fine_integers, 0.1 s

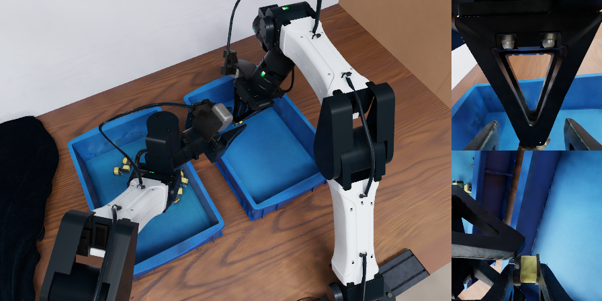R 417 -246 173, 7 49 -87, 22 -86 -46, 15. L 414 -229 172, 18 -98 -11, -97 -16 -19, 45. Camera -16 12 834, 47 -24 -85, -46 -89 0
41730,-24630,17306,-26222,-2692,-1635,1489,41355,-22852,17222,13481,-13521,14089,4533

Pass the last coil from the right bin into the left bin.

41729,-24631,17314,-26223,-2693,-1638,908,41764,-23169,14941,13730,-13503,13792,4566
